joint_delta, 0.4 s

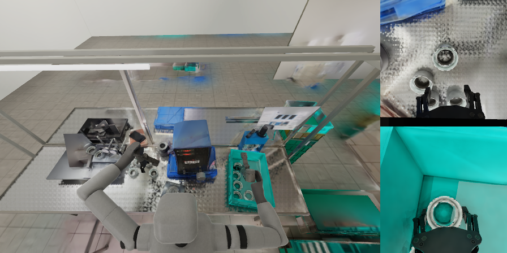R joints 2 59 -3 -97 70 54 -14, 493 -431 27, 63 1 -78, 0 -100 0, 72. L joints -118 51 129 -86 -23 14 -76, 456 322 108, 0 0 -100, -98 21 0, 72. Camera -51 -53 1168, 66 2 -75, 0 -100 -2

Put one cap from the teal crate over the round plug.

R498499503497500500498486 L500500500500500500500501
